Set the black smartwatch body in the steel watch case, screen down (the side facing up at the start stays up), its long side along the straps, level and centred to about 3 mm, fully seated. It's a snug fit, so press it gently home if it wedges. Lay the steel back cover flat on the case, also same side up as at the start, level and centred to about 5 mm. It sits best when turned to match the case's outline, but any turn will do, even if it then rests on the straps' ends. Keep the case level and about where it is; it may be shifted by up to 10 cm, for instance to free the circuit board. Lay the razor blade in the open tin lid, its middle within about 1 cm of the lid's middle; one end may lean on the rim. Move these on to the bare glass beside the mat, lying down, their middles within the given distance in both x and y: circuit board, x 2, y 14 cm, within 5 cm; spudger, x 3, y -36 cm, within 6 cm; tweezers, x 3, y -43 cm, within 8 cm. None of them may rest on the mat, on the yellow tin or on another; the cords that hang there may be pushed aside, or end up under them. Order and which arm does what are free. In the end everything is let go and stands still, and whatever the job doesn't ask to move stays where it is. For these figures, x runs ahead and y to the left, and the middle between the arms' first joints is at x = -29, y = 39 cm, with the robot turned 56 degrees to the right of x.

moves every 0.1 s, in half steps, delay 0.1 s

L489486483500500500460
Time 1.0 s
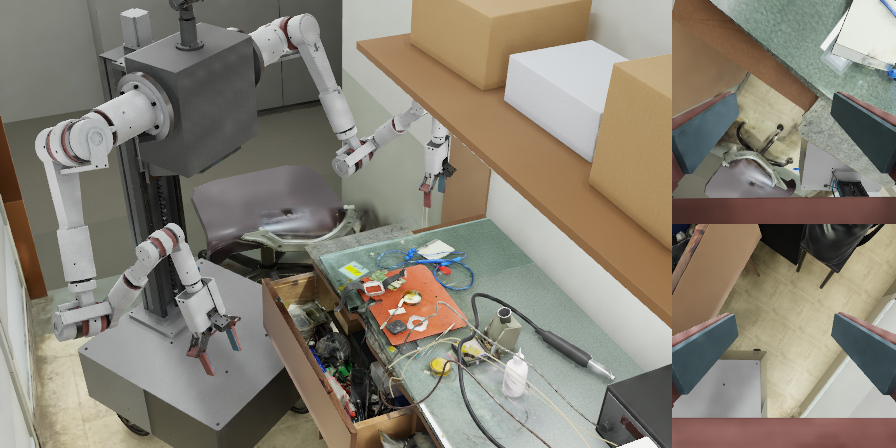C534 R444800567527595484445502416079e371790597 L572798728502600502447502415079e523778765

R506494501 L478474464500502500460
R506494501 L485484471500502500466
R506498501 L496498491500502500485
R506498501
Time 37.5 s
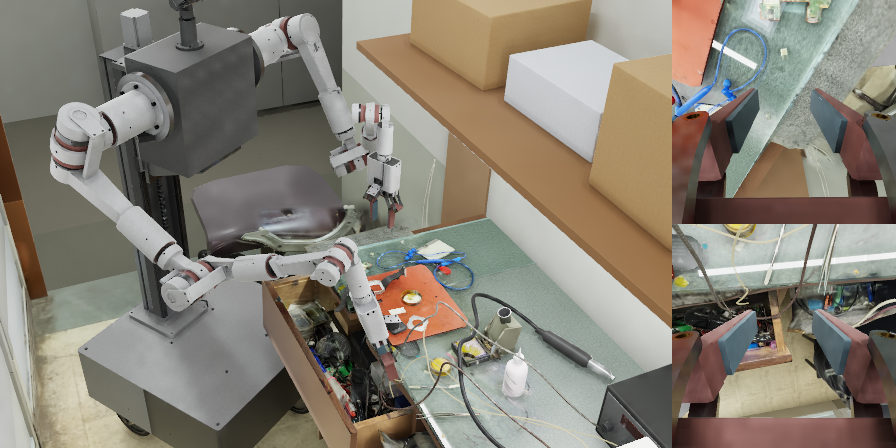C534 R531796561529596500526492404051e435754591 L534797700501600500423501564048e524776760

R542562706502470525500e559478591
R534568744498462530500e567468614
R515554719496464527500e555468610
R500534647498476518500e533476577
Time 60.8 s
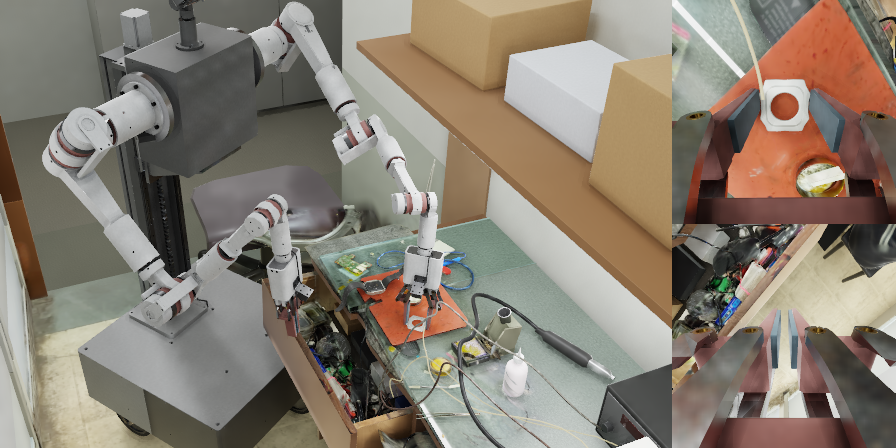C534 R479793587508600497462500408007e417777603 L552815618495599486406500534046e527733712

L508466548
L491440554499516498490
L471418553497532499490
L464410551497536499490e548498550
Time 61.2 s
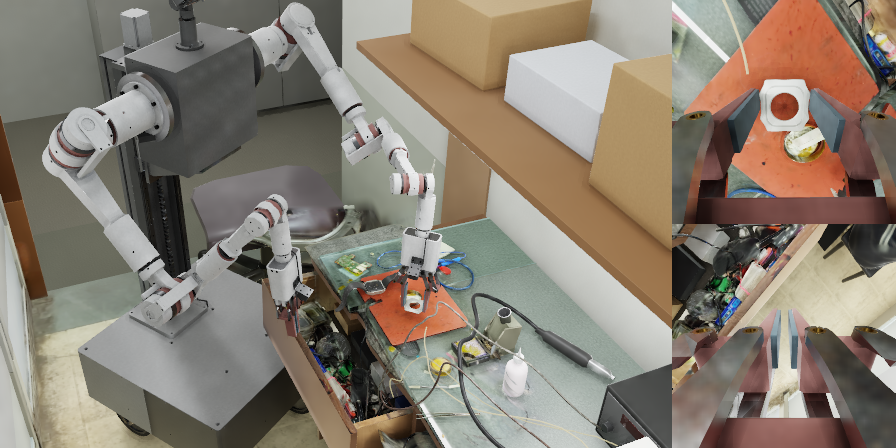C534 R479793587508600497462500408007e417777603 L549805626494599487409500542046e533738720

L467410551497536499490e545486542
L484448530499520498490
L497486507
hold
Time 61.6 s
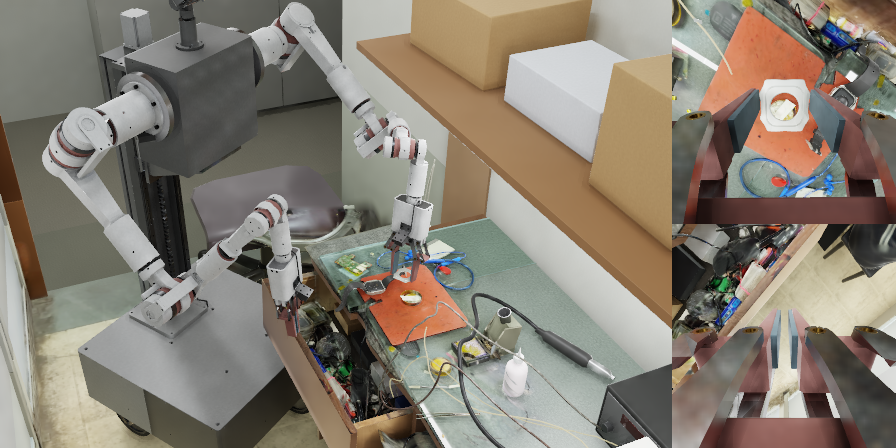C534 R479793587508600497462500408007e417777603 L543791634492599487419501558046e539738727

hold
L496504505500506500490e501504504
L484518516502520499490e501516512
L470534530502536499490e499530520
L457544541502548499490e497540528
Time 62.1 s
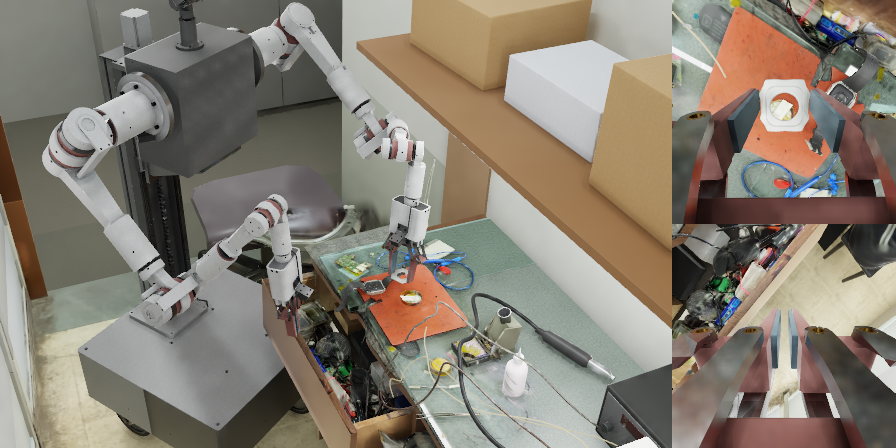C534 R479793587508600497462500408007e417777603 L541793636491599488426501567047e539740728

L449550549502554499490e496546534
L445552554502556499490e495546535
L448548552501552502490e493542533
L457536543501540502490e495532528
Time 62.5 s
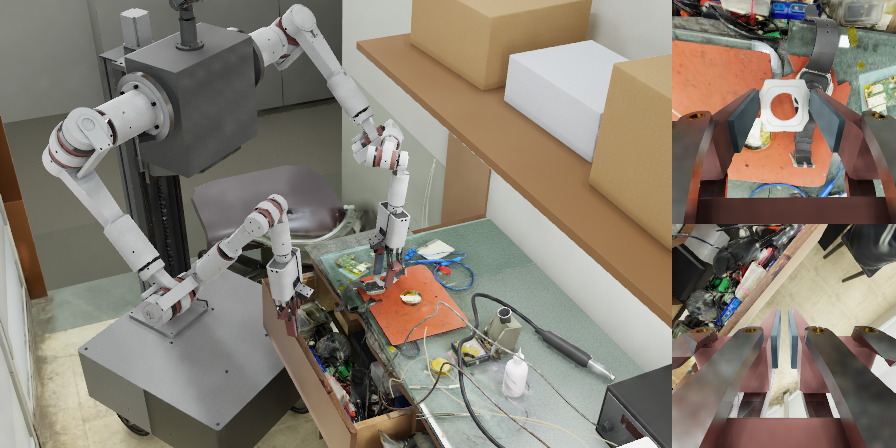C534 R479793587508600497462500408007e417777603 L531803646488599493458501591047e538748734

L473522528501524502490e497518517
L488508511500510500490e499508506
hold
hold
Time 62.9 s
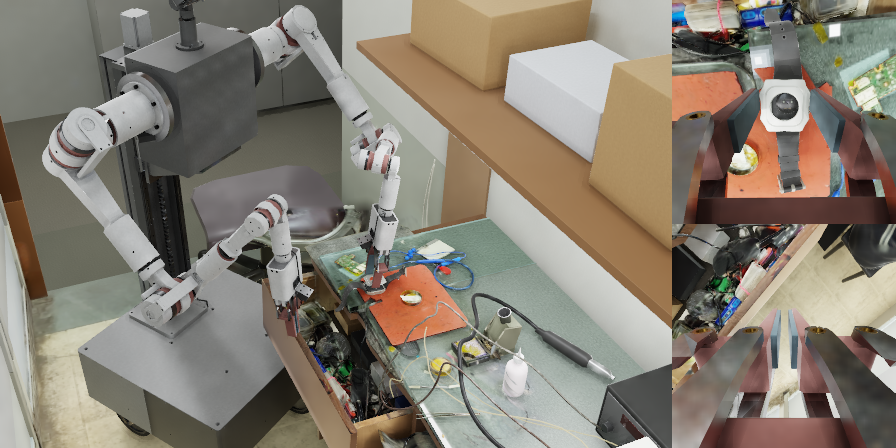C534 R479793587508600497462500408007e417777603 L526807651487599495473501596047e538752738

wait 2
L501508502e502500503
L501524504e505502511
L500526507e505502511
L500514507e502502506
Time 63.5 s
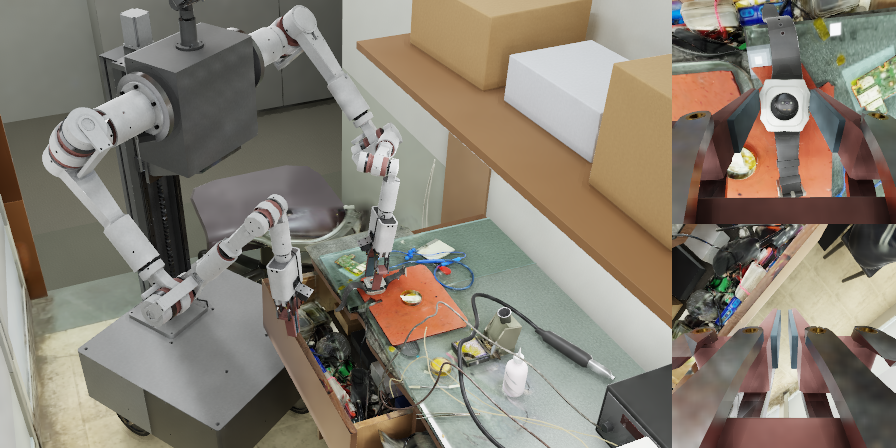C534 R479793587508600497462500408007e417777603 L526809651487599495473501596047e538752739

hold
hold
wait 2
L499502498e502496499
L499508496e506490498
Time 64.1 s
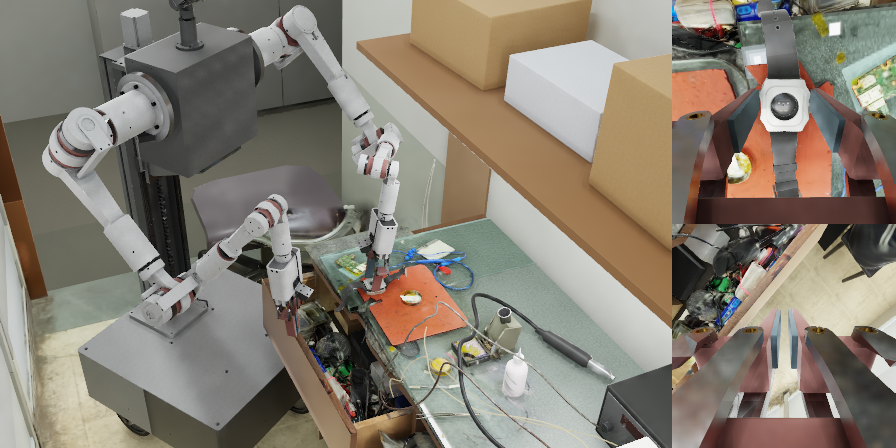C534 R479793587508600497462500408007e417777603 L526811652487599496473501596047e539752740

L501510497e507490500
L500504500e504494499
hold
hold
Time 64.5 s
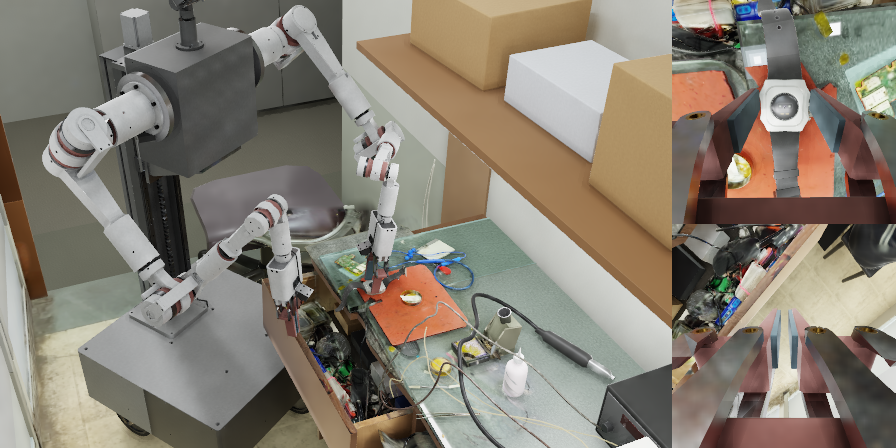C534 R479793587508600497462500408007e417777603 L525812652487599496473501596047e539751740

hold
hold
L500500500500500500514
L500500500501500502513
L502500499500500500511
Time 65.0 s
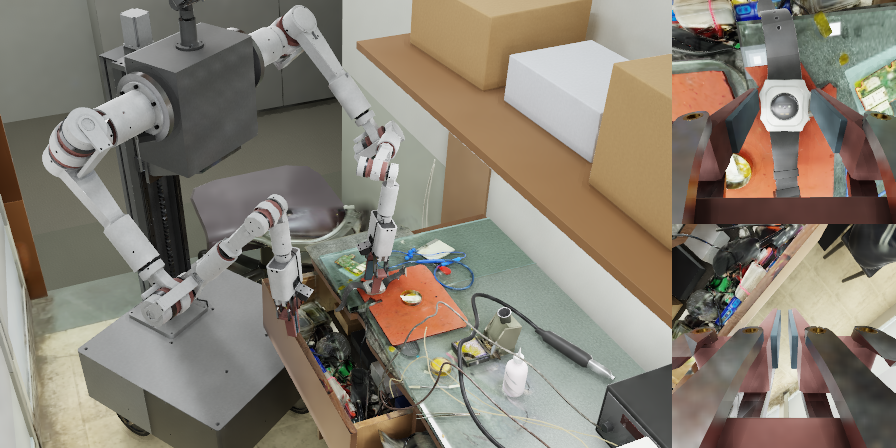C534 R479793587508600497462500408007e417777603 L525812652487599496473500596052e540751740

hold
hold
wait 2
L500480500
L500460500
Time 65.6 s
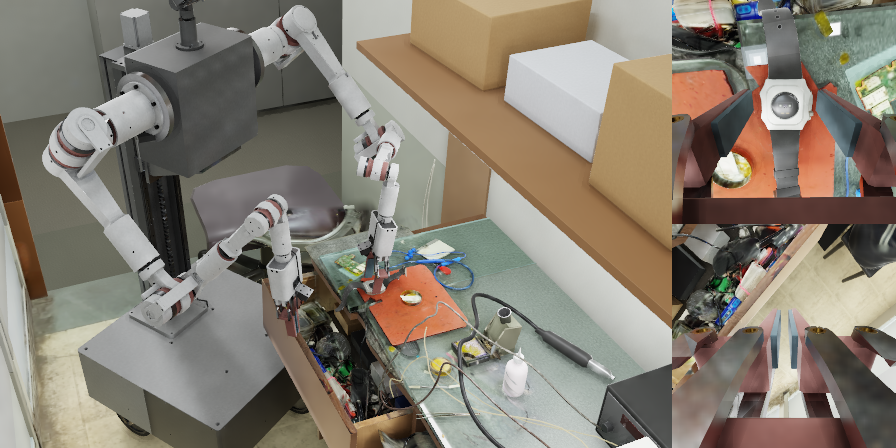C534 R479793587508600497462500408007e417777603 L525811652487599496473500596058e540752740

L506446537e497518517
L511438577e501532545
L510438590
L514436589
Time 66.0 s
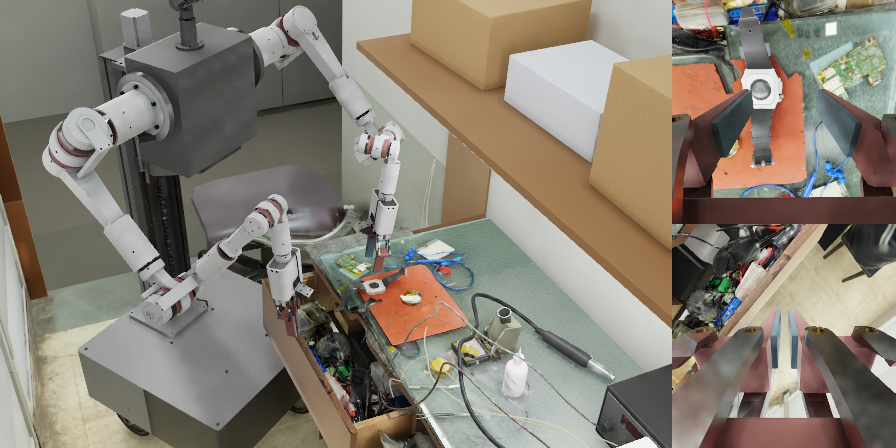C534 R479793587508600497462500408007e417777603 L526800662487599496473500596058e541753745

L510464551
L505492514
hold
hold
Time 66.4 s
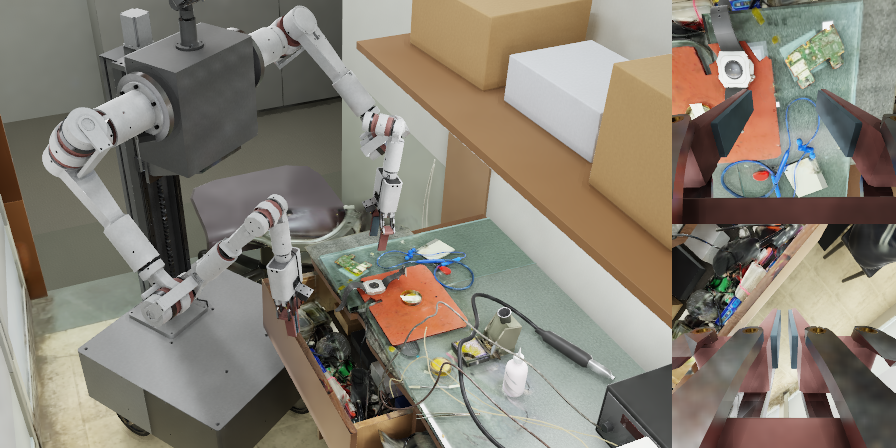C534 R479793587508600497462500408007e417777603 L529794672487599496473500596058e544753752

hold
R500500500500500500540
R500500500500500500540
R499500498500500500532
R500500500500500500513
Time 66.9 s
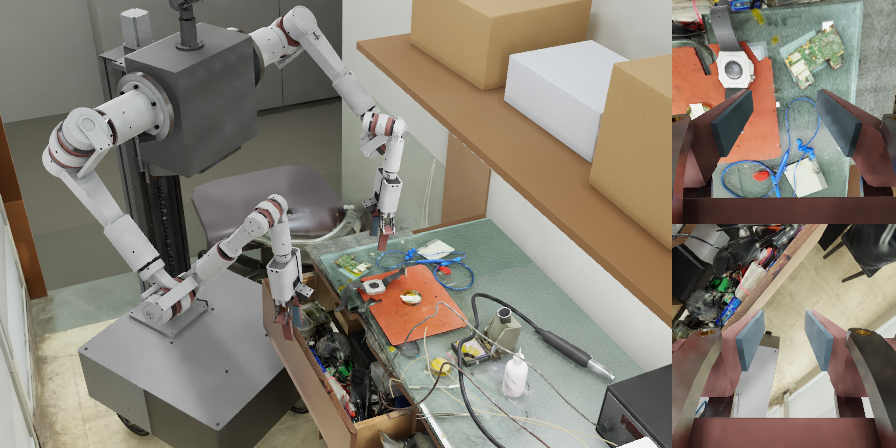C534 R479793587508600497462500408043e417777603 L529794672487599496473500596058e544753752

hold
hold
hold
hold
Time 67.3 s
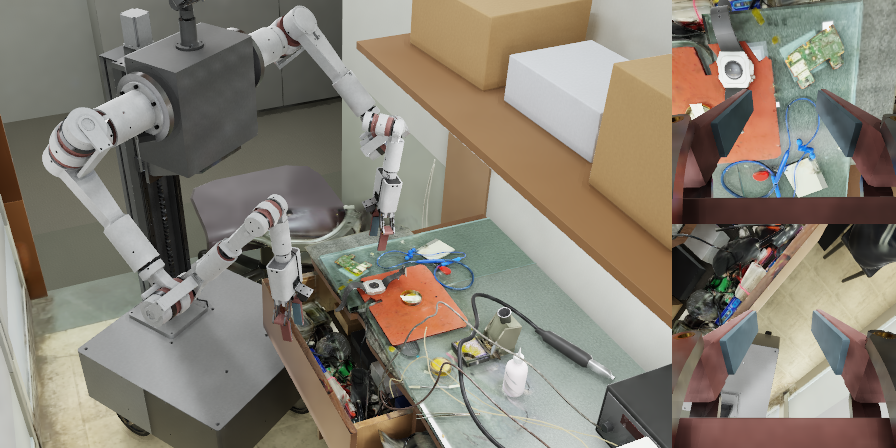C534 R479793587508600497462500408050e417777603 L529794672487599496473500596058e544753752

hold
hold
hold
hold
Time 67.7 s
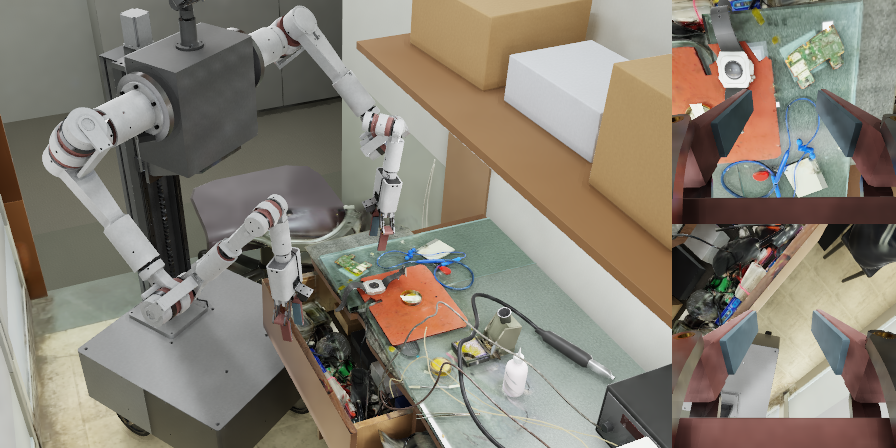C534 R479793587508600497462500408050e417777603 L529794672487599496473500596058e544753752

hold
hold
hold
hold
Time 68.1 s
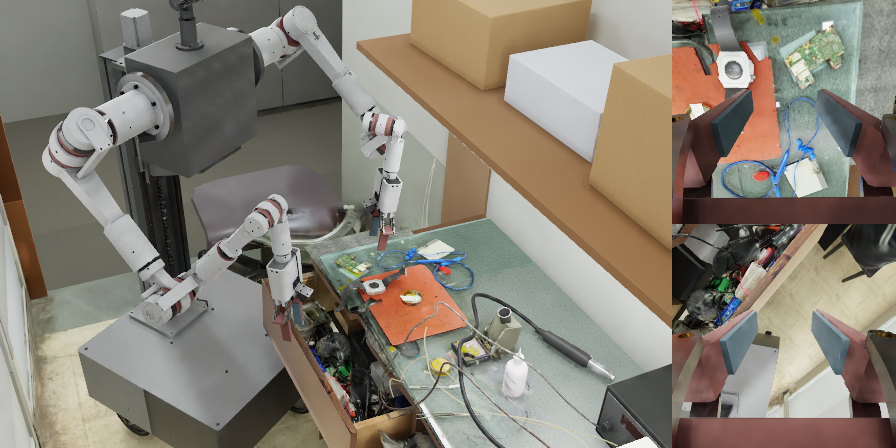C534 R479793587508600497462500408050e417777603 L529794672487599496472500596058e544753752

hold
hold
hold
hold
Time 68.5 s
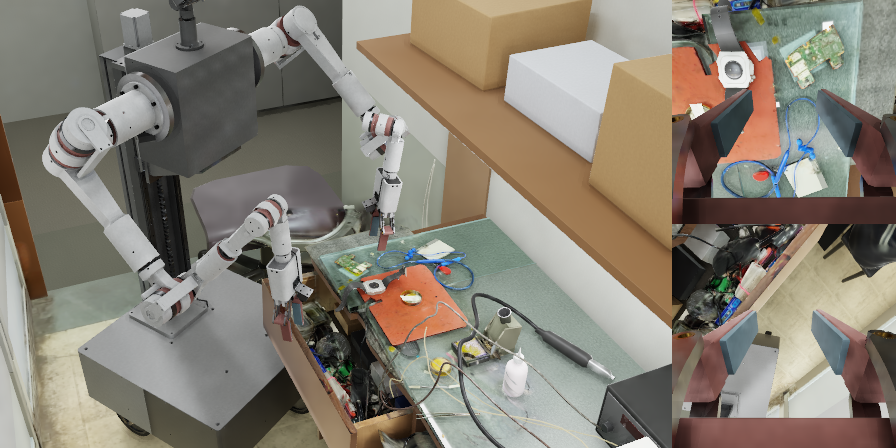C534 R479793587508600497462500408050e417777603 L529794672487599496472500596058e544753752

done
